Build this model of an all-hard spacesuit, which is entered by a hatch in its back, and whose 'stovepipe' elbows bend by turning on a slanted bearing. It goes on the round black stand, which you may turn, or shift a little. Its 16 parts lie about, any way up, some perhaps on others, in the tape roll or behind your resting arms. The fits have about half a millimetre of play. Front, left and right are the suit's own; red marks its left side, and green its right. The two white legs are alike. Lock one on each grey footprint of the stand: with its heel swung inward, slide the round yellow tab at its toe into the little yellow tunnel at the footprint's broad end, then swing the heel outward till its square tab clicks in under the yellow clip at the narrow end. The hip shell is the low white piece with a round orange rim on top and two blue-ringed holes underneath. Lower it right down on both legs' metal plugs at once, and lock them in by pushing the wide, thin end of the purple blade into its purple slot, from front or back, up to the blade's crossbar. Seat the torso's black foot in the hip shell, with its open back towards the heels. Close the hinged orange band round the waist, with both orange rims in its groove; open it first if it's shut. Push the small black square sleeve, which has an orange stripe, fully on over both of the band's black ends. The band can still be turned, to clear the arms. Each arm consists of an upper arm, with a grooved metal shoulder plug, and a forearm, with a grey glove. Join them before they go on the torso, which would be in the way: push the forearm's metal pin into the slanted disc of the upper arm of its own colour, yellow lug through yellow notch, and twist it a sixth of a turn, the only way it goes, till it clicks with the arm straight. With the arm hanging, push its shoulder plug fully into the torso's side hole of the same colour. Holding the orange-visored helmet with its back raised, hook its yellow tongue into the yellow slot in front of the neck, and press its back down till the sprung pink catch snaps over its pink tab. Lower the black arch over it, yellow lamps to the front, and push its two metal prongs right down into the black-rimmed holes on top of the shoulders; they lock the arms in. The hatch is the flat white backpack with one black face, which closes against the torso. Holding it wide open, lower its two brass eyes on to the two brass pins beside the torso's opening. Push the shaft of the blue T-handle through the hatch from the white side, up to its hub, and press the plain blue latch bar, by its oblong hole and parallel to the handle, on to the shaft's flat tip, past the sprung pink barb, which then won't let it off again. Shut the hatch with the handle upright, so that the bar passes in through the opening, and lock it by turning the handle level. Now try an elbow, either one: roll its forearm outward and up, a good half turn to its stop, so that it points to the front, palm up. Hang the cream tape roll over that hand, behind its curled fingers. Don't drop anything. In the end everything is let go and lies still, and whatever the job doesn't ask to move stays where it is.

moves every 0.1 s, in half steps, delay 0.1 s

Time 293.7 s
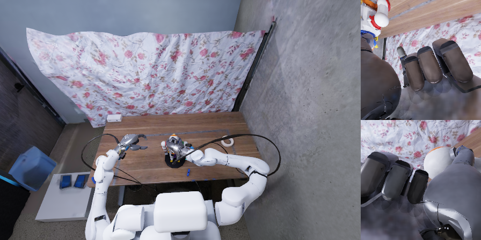C550 R488737408496517598600501504067e608712337 L439733393549586517484490598045e392750273

R499502490
R501500490
R501498490
R501496490
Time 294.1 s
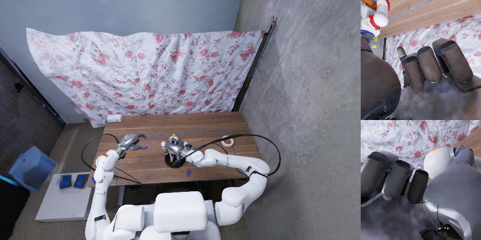C550 R488737406496517598600501504067e609712337 L439733393549586517484490598045e392750273

R501494492
R498494494
R498498498
R498500498
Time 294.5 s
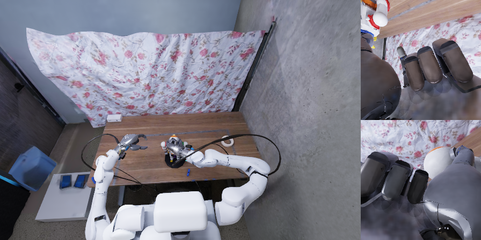C550 R489736405496517598600501504067e609711337 L439733393549586517484490598045e392750273

hold
hold
R500504500
R500506504
R504510506500502500490
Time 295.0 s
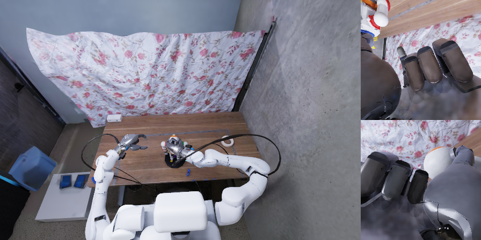C550 R488736406495517598600501505067e609712337 L439733393549586517484490598045e392750273

R505514508
R504516506
R502516506498502500490
R501512508
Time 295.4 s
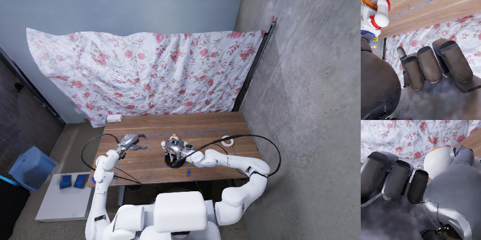C550 R489738407497516599600501503067e609712337 L439733393549586517484490598045e392750273

R501510508
R502510506
R504508506
R504510506
